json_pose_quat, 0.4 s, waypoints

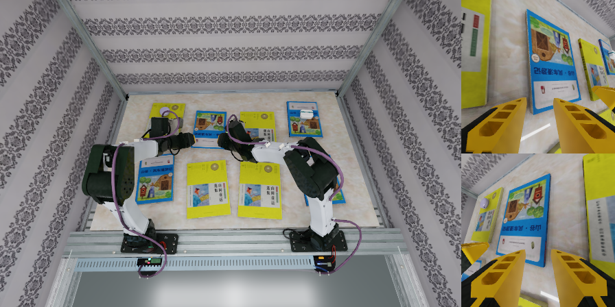R 417 27 51, 63 40 -66, 6 -88 -48, 37. L 423 195 47, 54 -48 -69, -14 -86 48, 37. Camera -102 2 848, 49 1 -87, -1 -100 -1
{"right": {"position": [0.417, 0.027, 0.051], "rotation": [0.240, -0.910, 0.056, -0.334], "gripper": 0.037}, "left": {"position": [0.423, 0.195, 0.047], "rotation": [0.261, 0.920, 0.005, 0.292], "gripper": 0.037}}

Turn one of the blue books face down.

{"right": {"position": [0.415, 0.032, 0.024], "rotation": [0.245, -0.909, 0.058, -0.333]}, "left": {"position": [0.423, 0.192, 0.023], "rotation": [0.270, 0.917, 0.003, 0.294]}}
